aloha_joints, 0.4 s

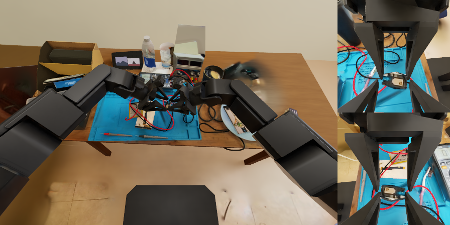R joints -29 17 39 -75 -29 54 36, 529 12 119, 9 79 -61, 99 -11 1, 37. L joints 38 -23 -46 67 27 -68 -22, 532 38 122, -7 -79 -61, -99 10 -1, 47. Torso joints 0. Base. Camera 219 28 600, 50 -1 -87, 0 -100 1
[0.668, -0.407, -0.795, 1.166, 0.463, -1.193, -0.379, 0.47, -0.513, 0.304, 0.674, -1.311, -0.512, 0.943, 0.636, 0.37, 0.000, 0.000, 0.000, 0.000]

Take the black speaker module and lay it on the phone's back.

[0.667, -0.407, -0.794, 1.175, 0.465, -1.197, -0.385, 0.48, -0.513, 0.304, 0.674, -1.308, -0.511, 0.942, 0.636, 0.31, 0.000, 0.000, 0.000, 0.000]
